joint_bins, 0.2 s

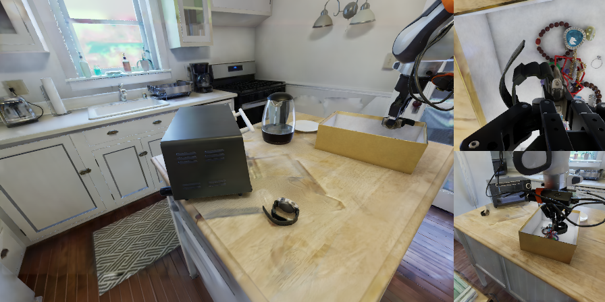R joints -14 15 -31 -121 12 141 -49, 431 -423 128, 10 -8 -99, 5 100 -8, 13. Camera 302 467 382, 71 -53 -47, -63 -78 -6

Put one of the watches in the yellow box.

126 133 131 128 131 132 126 0
